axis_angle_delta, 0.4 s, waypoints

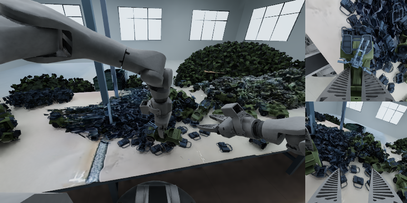R 280 -250 219, 81 34 -48, 51 -81 29, 86. L 256 -32 160, 24 -11 -96, 90 -34 26, 29. Base. Camera -241 26 605, 89 0 -46, 0 -100 0

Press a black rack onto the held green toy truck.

right position: 6.4 -5.8 -4.9; rotation: 0.27 -0.06 -0.96 24.2; gripper: 8.7
left position: -0.8 3.3 0.6; rotation: 0.98 0.02 0.20 2.1; gripper: 0.0
base: 0.0 0.0 0.0
